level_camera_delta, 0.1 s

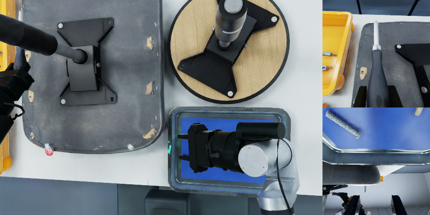R -78 764 -149, -78 62 -7, 7 -2 -100, 43. L -532 714 68, -1 71 71, 100 0 2, 29. Camera 866, -18 98 -6, 98 18 0

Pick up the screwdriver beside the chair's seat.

R500500500500500500501 L501484501500501500471
